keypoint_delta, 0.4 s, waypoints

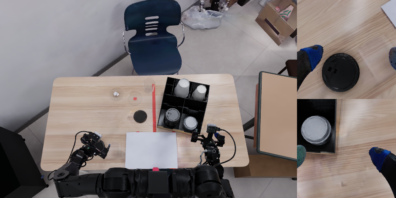R 311 1158 285, 10 72 69, 99 0 -15, 94. L -257 1202 247, 37 73 57, 84 0 -54, 93. Camera 1293, 0 92 38, 100 0 0

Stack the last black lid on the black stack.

R500500500495500500504500499 L470504486500504501491501502
